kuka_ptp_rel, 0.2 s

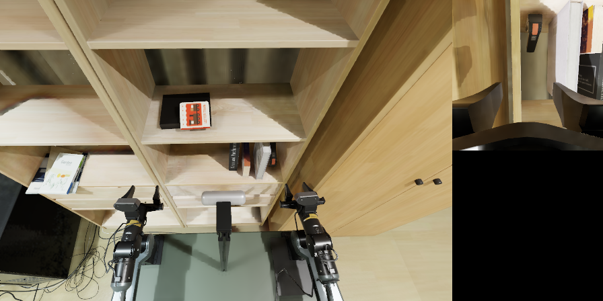R joints 4 2 -1 -1 18 1, 182 -286 159, 97 6 -23, -7 100 0, 65. L joints 0 -1 1 -3 13 5, 184 294 162, 99 -2 -14, 2 100 3, 86. Camera -155 0 917, 56 -2 -83, -3 -100 1

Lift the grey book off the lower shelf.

R: PTP_REL {A1 6.95, A2 6.91, A3 -5.89, A4 -1.97, A5 6.47, A6 6.00}
R: GRIP(63.9)
